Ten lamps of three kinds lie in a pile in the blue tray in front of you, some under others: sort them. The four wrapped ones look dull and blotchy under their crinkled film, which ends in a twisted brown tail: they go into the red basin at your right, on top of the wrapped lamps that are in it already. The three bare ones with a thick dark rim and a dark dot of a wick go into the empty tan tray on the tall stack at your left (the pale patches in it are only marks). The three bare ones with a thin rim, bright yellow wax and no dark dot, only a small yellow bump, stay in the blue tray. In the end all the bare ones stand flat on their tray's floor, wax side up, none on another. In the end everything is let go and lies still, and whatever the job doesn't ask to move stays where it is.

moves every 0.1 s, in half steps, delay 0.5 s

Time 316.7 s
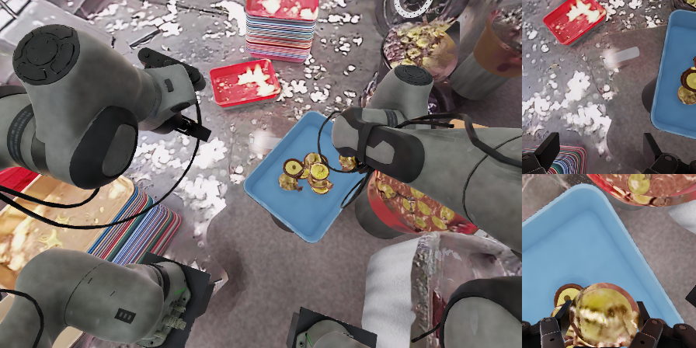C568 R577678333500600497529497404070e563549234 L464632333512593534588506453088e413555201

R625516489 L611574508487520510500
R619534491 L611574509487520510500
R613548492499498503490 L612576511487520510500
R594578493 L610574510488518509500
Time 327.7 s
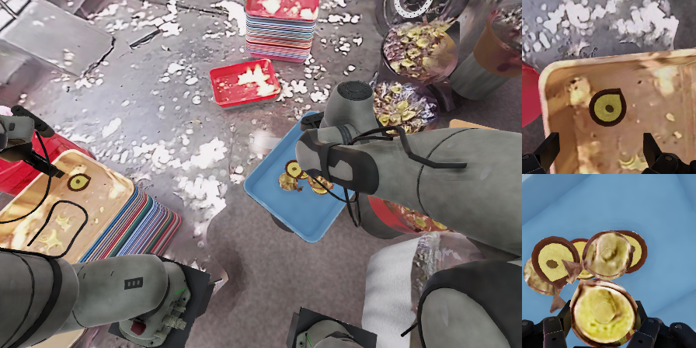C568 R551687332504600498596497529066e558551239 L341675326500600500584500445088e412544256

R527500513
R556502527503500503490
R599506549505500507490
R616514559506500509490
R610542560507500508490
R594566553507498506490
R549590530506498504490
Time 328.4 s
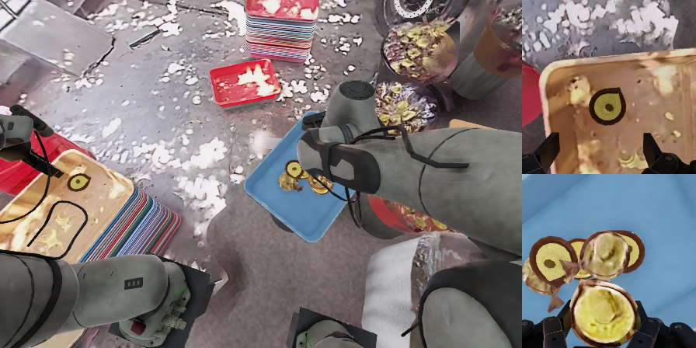C568 R556686334504600499596497529066e561552240 L341675326500600500584500445088e412544255

R519592516503500503490
R496568506
R500546504
R506522504
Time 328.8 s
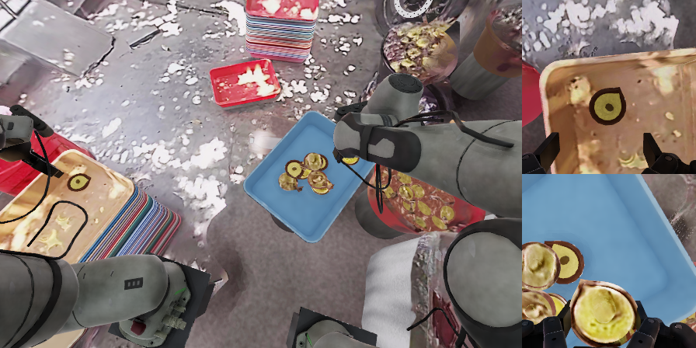C568 R578694345498600503596501529066e571558247 L341675326500600500584500445088e412544255

R503516503
R500510504502500499522
R501508504502500499522
R503504501502500499522
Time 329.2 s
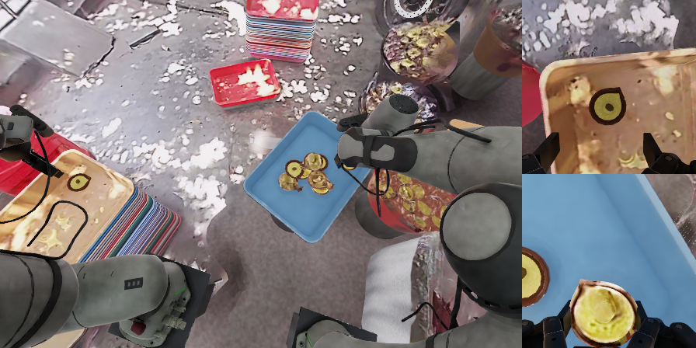C568 R580708346496600505596503529066e577566254 L341675326500600500584500445088e412544255

R502506499499500498515
R500504500499500498505
hold
hold
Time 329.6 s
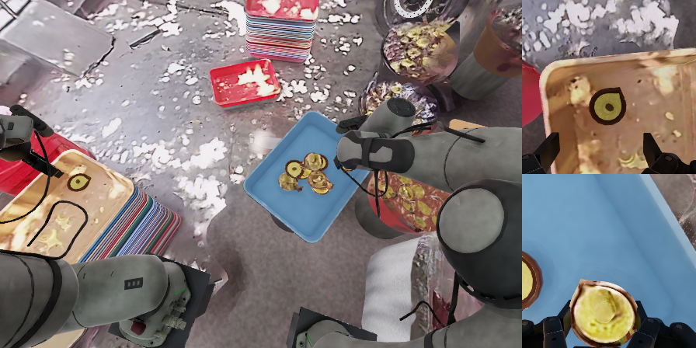C568 R580710347496600505596502529073e577567255 L341675326500600500584500445088e412544255

R503504501
hold
hold
hold
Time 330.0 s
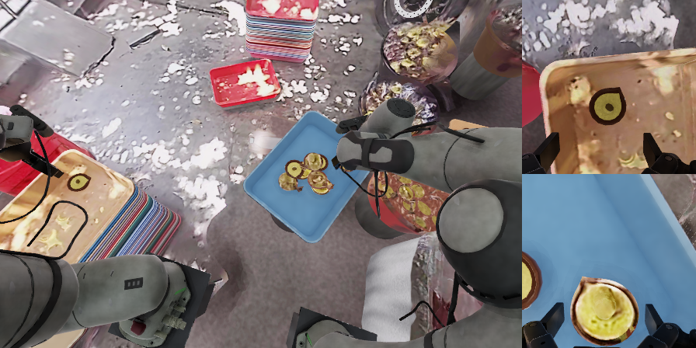C568 R580710346496600505596502529088e577567255 L341675326500600500584500445088e412544255

hold
hold
hold
R502474499
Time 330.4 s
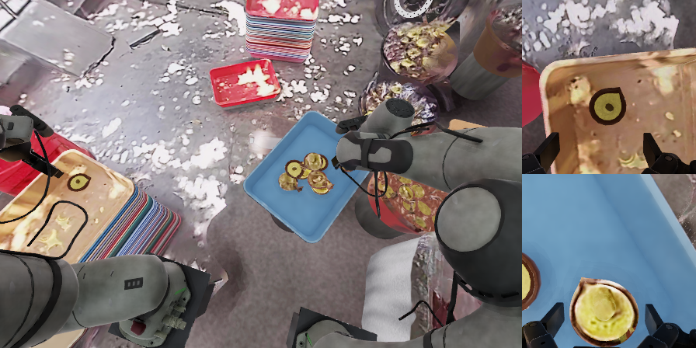C568 R580711347497600505596502529088e577567255 L341675326500600500584500445088e412544255

R503448497
R489404494498520501500
R472382490496540501500
R427396490496556500500
R395424490494566500500
R374466492494566500500
R381480494495564498500
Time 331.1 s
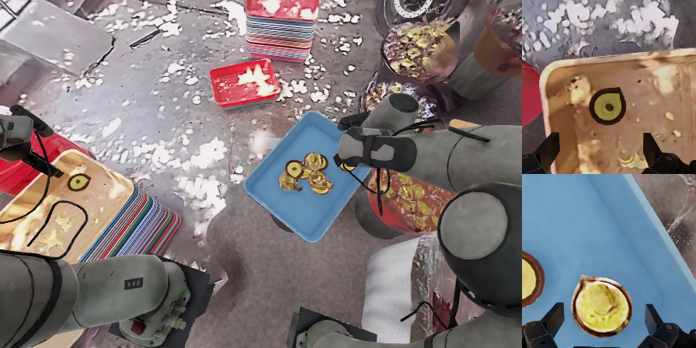C568 R581701347497600505597501523088e573563251 L341675326500600500584500445088e412544255

R412488494495548498500
R436490495497532499500
R480494497498516501500
hold
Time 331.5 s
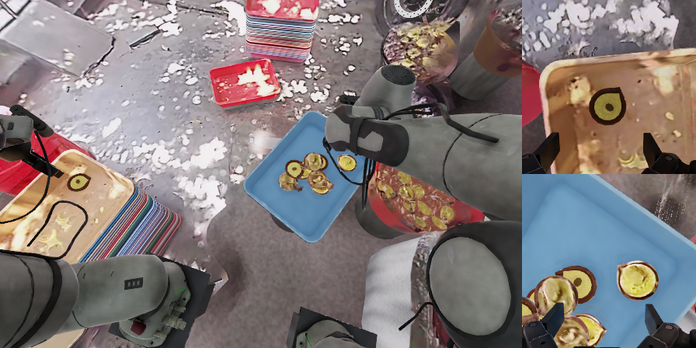C568 R562684346499600502598501478088e562554244 L341675326500600500584500445088e412544255

hold
hold
hold
hold
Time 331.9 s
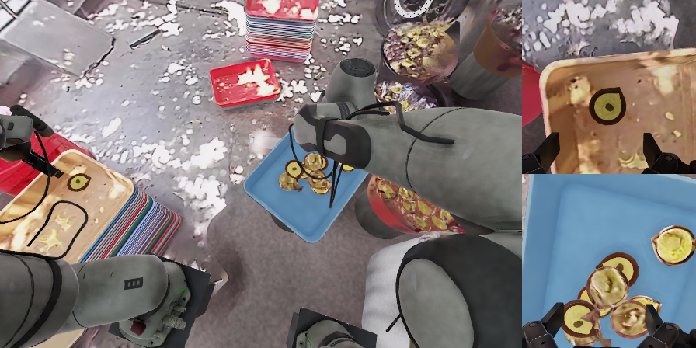C568 R548682345500600500588500453088e557553244 L341675326500600500584500445088e412544255

hold
R502530499
R502562499
R503590501
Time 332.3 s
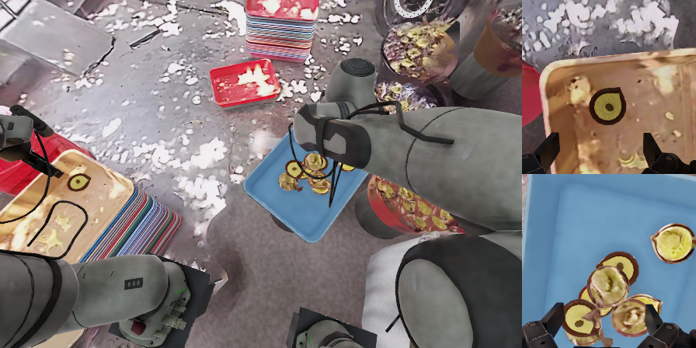C568 R548682345500600500588500453088e556553244 L341675326500600500584500445088e412544255

R503594503
R501564502
R501542502
R501520504
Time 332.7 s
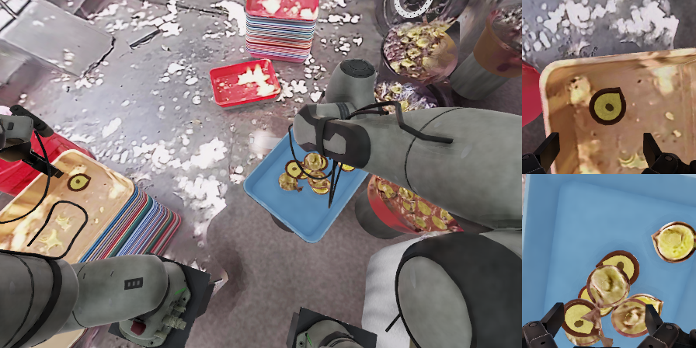C568 R548687344499600499589500454088e557555247 L341675326500600500584500445088e412544255

R501514504
R501510504501502497460
R501504502501500497460
R501502502502500499460
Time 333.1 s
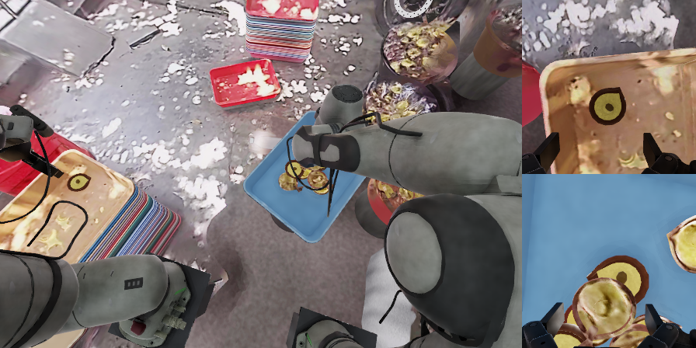C568 R548702344499600499589500453088e559561254 L341675326500600500584500445088e412544255

R501500502502500499460
R503480501500500500460
R502460499500500500460
R512424497500500500460
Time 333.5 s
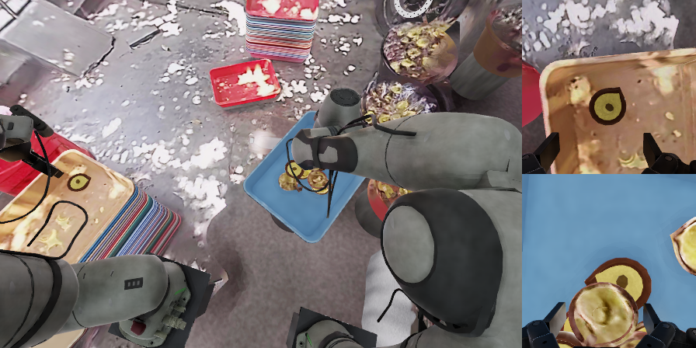C568 R548704344500600499588499453074e559562255 L341675326500600500584500445088e412544255

R521408494
R529422491
R527446491
R512482497
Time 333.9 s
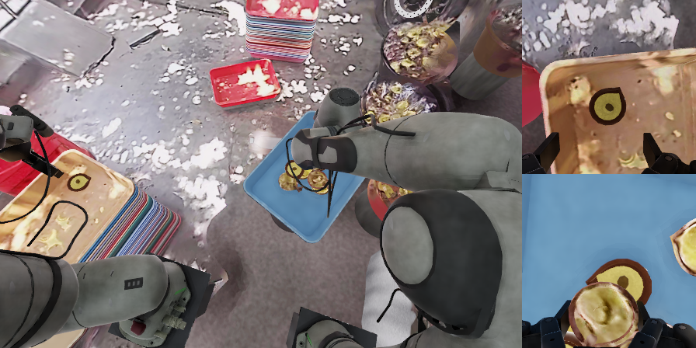C568 R548701345500600500588499453070e559560253 L341675326500600500584500445088e412544255

R502496499
R496500500
hold
hold
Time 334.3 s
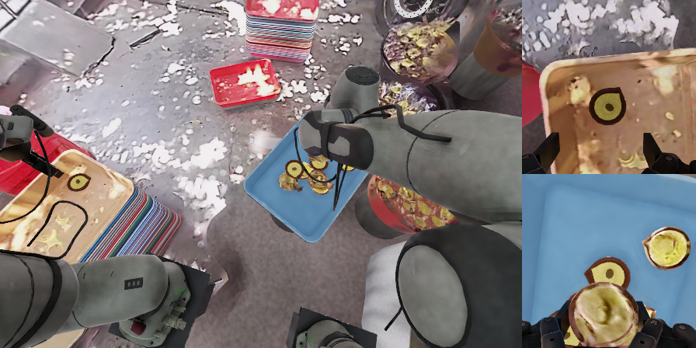C568 R553685344501600500588499453070e558554245 L341675326500600500584500445088e412544255

hold
R527500491 L524500501
R554498483 L551502503
R596498470 L594504510
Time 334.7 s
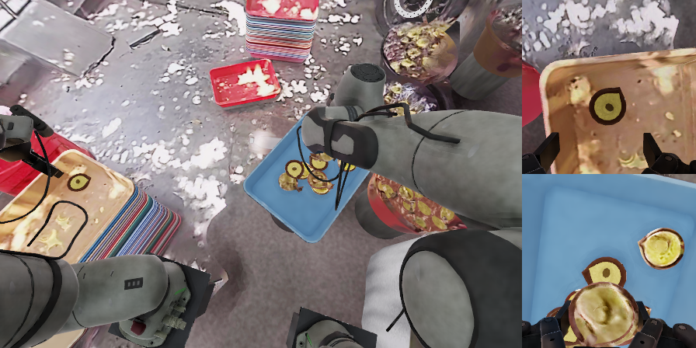C568 R554684344500600500588500453070e558554244 L341675326500600500584500445088e412544255

R613498464 L616504510
R623500462501500502490 L631506510503498501500
R623500462 L629506511
R619498463499498503490 L629506511
R618498462 L630506513
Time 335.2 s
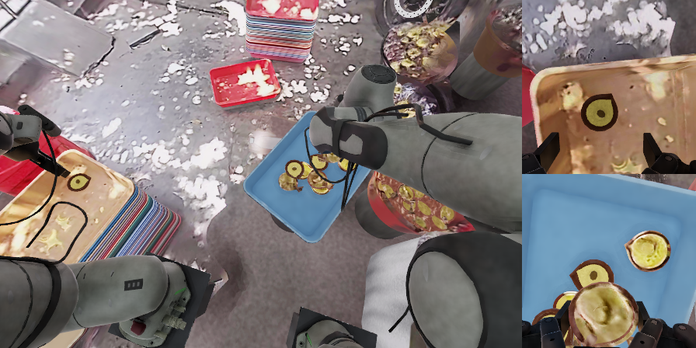C568 R564684341500600499588499453070e560553242 L350676327500600499584499445088e413543251

R619498463 L628504514
R622498466501500502490 L627506512
R621500464 L629506511502500499500
R621500464 L632506512
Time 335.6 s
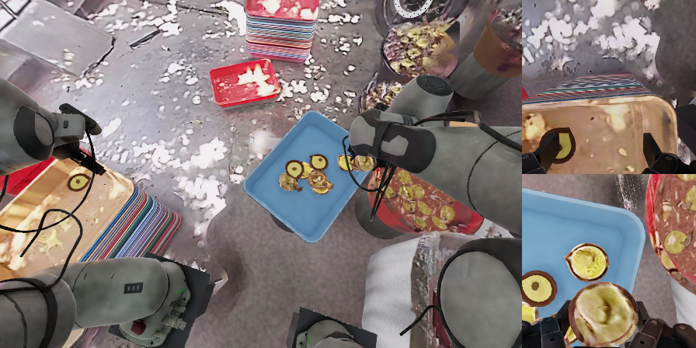C568 R591684333500600499588500453070e565552238 L378677330500600500584500446088e417542242

R620502465499498503490 L630506513
R619504468 L630506513
R619522468 L630508513
R617538469 L629508515
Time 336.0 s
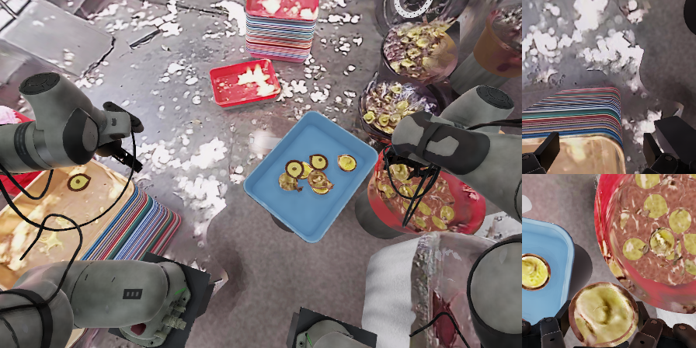C568 R616683325499600499588501453070e572553237 L405679332500600501584501445088e420542239

R597572474499500503490 L629506515502500499500
R585592481 L631506515
R555616491 L630508513
R535624497 L631508515
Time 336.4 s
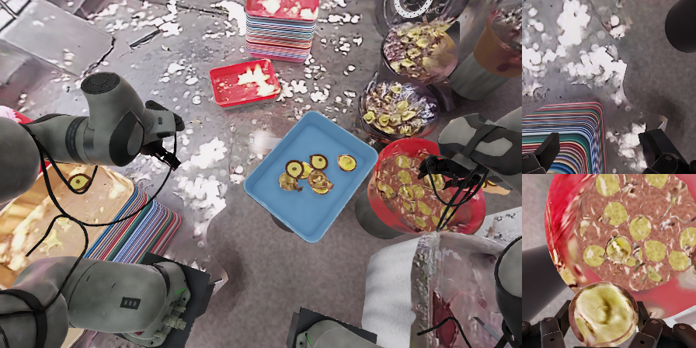C568 R642684317498600499588501453070e581557238 L432680335500600501584501445088e424542241

R519626499500498500490 L631508517
R521626498 L631508515
R519604499 L629508515
R513584501 L627508516
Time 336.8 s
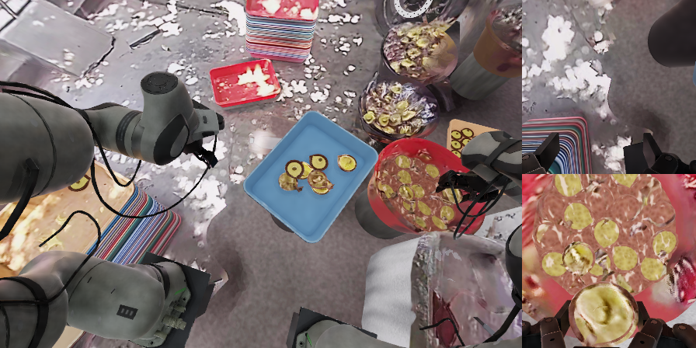C568 R659703311496600498588502453070e593568244 L459682337500600503584501445088e429542249

R508550503 L629508515501498502500
R505534502 L629506515
R504520500 L629506515
R503514501 L629506515
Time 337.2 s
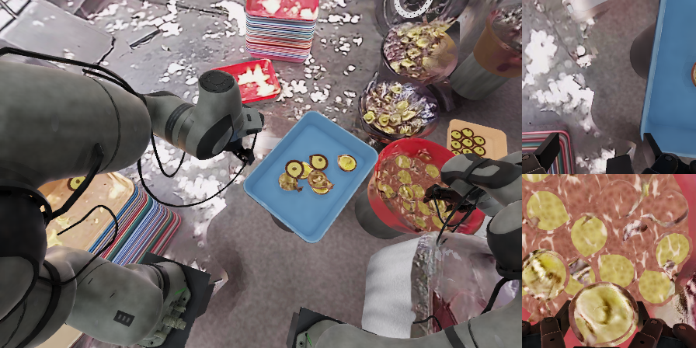C568 R662728311496600498588503453070e601582250 L486683340501600503584501445088e437545260

R503508501500500500518 L629508515
R503506501500500500518 L629506515500500500500
R500504500498500501518 L625506517
R500502500498500501511 L621506516
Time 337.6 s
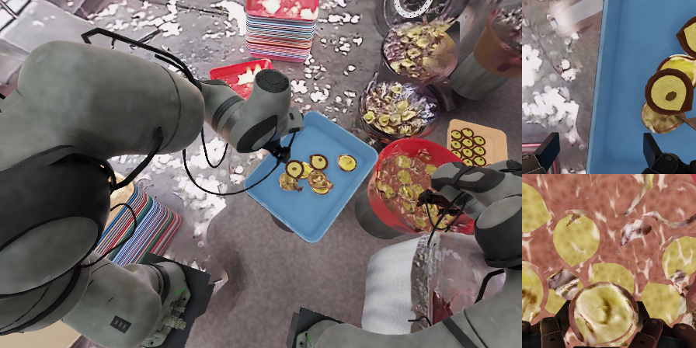C568 R663737311496600498588503453070e605589252 L513685342500600503584501446088e447550271

L593504512
L566502510
L525498507
L506498504
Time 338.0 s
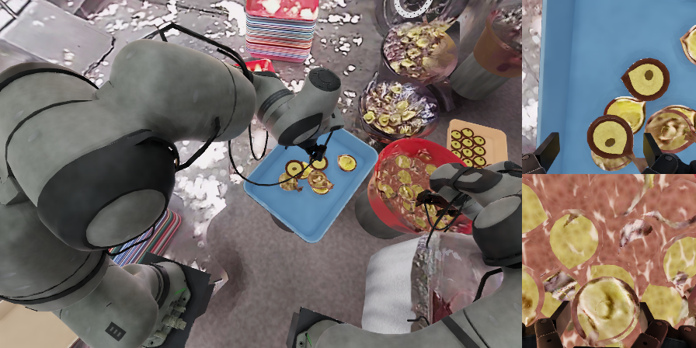C568 R663737311496600498588503453086e605591253 L540687345501600504584501446088e458559280

hold
hold
hold
hold
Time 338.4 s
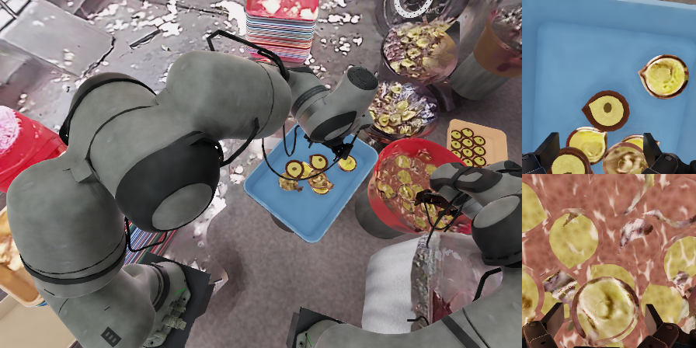C568 R663738311495600497588503453088e605591253 L554688347501600503584501446088e466566285

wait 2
R502476499 L501532502
R503454501 L499564503
R502410499 L502596506
R497388497502500499500 L504600509
R496374495 L505570507
R493376494501498497500 L505546507
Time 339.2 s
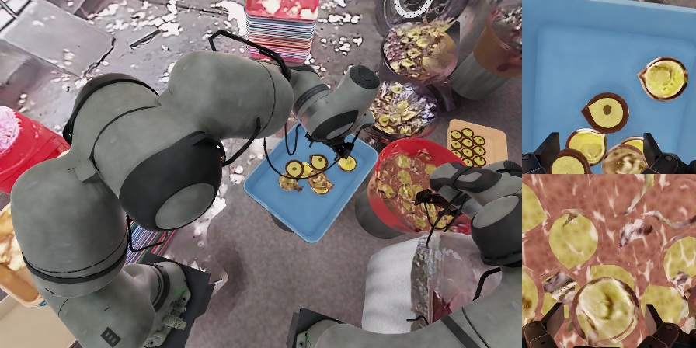C568 R663737311496600497588503453088e604589252 L554688347500600503584502446088e467568286

R496380495501498497500 L502520506
R496382495502500495500 L501514504
R495408493 L503510503501500502460
R495434493 L503508503501500502460
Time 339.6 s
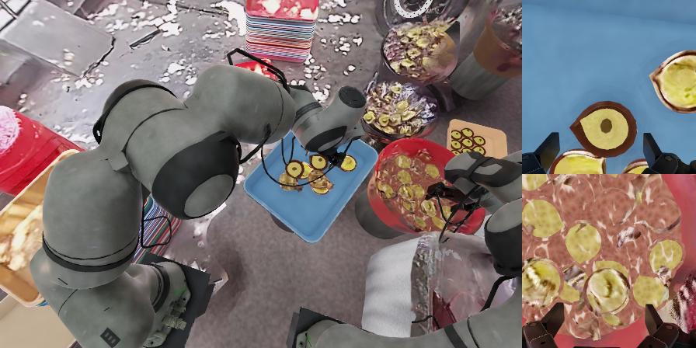C568 R664716312497600499588502453088e599578248 L554707347500600503584501446088e471574290

R499476496 L503504503500500500460
R501496497 L501502504500500500460
R499504496 L500474504500500500460
L499444503500500500460
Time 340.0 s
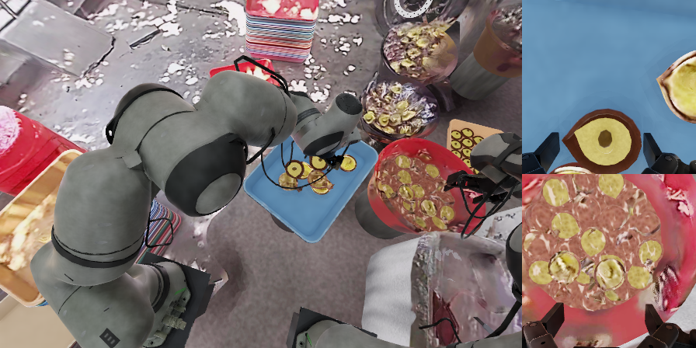C568 R664691312500600501588500453088e592566242 L554710347500600503584501446086e472577291

L475398497
L451378491
L443400493
L455430494
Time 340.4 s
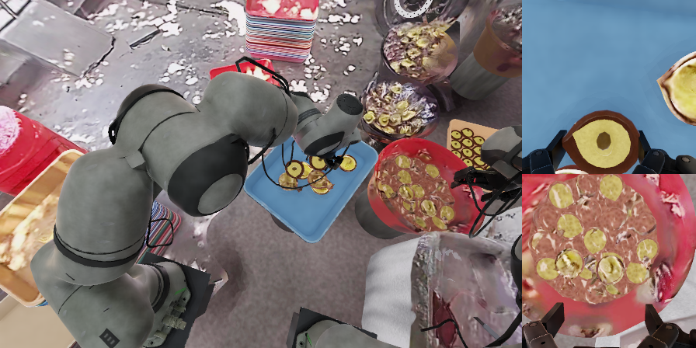C568 R664689311499600500588501453088e590563240 L554710348500600503584502446074e471575290

L483476494
L496494495
L503502497
hold
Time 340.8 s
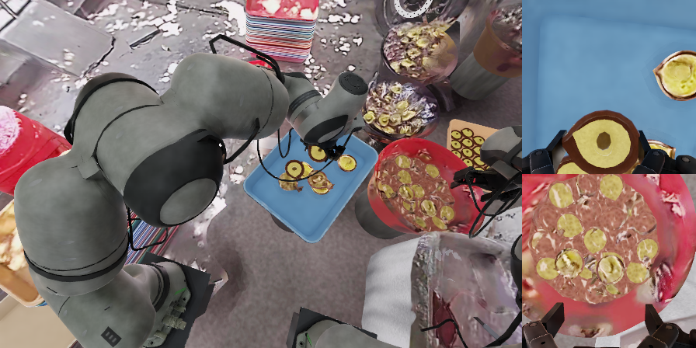C568 R664688311499600500588500453088e590563240 L546687348500600503584502446074e465566285

hold
hold
R478498504500496500500 L471498498
R454498508500490500500 L441498498
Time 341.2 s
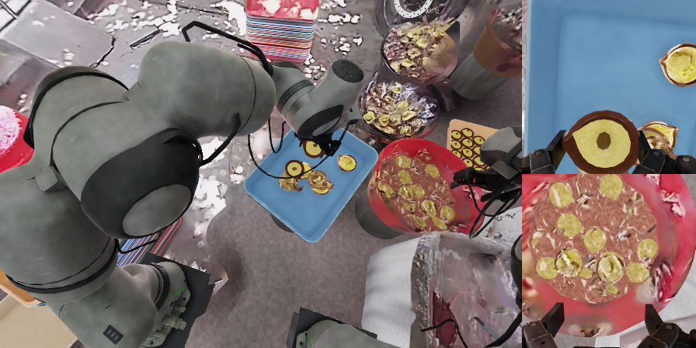C568 R664688311499600500588500453088e589562240 L544684347500600503584502446074e460560282

R411496514499482498500 L394492493
R387494515501478497500 L373490490
R373494516502478499500 L361490486498500501490
R377494515500478500500 L364492488
R379496516500476500500 L366492489
R376494519500476500500 L366490489
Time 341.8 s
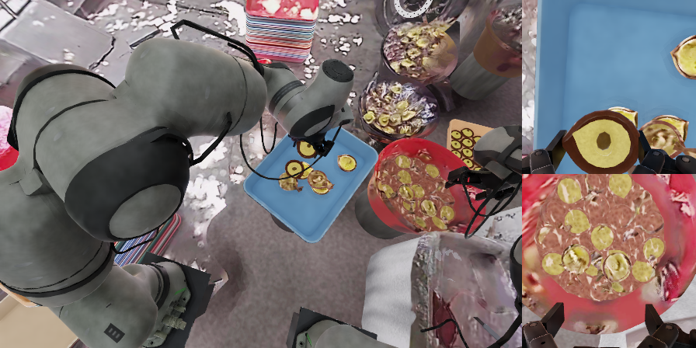C568 R655688313500600499591500459088e585560238 L533684347499600502584502446074e455557279

R375494515502476499500 L364490488498500501490
R377494515499476498500 L364490489
R377496517499476498500 L366492489
R378494518500478500500 L366492489
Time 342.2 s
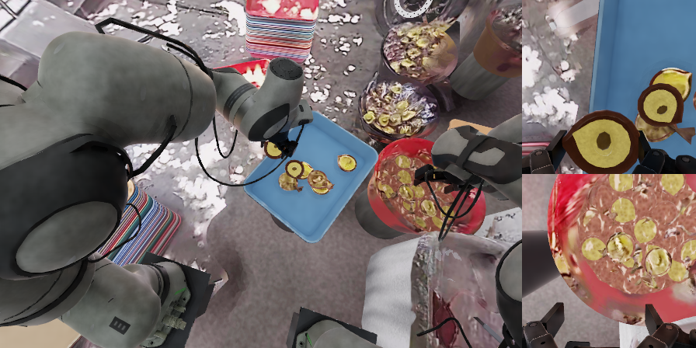C568 R628687317500600499597500476088e575553235 L505682345499600501584502446074e444549269

R378492518502478499500 L366492487499502498490
R377494517500476500500 L366490487497502499490
R374496518500476500500 L367490484
R378496518500478500500 L368490482498500501490
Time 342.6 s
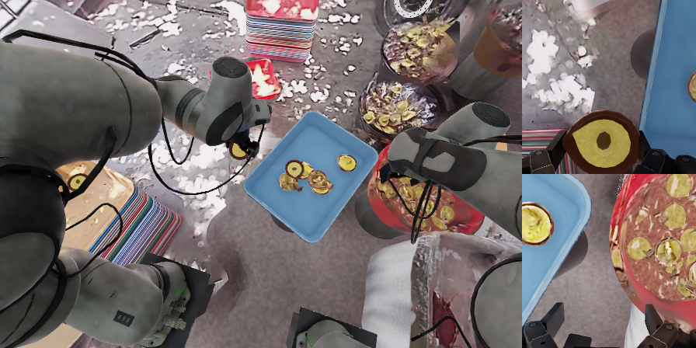C568 R602686320501600499600499494088e566549232 L476680343498600500584502446074e435544259

R384494516500478500500 L365492481
R386494515500478500500 L364492479
R415494513500484500500 L366492476499500503490
R442496510498490501500 L369492473
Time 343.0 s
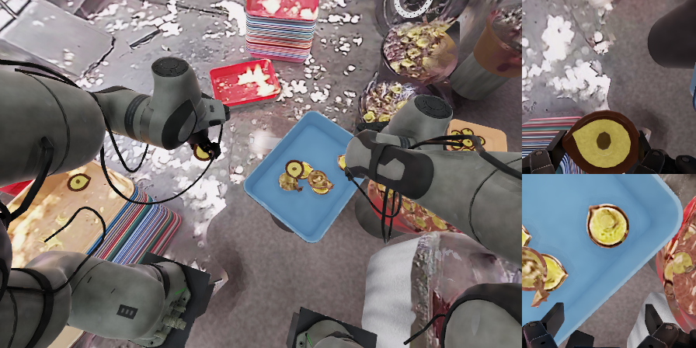C568 R576684324501600500599499513088e559547231 L448679341499600499584501446074e428542249

R479498506 L369492468
R493502503 L371492463498502501490
L374492449
L378490443
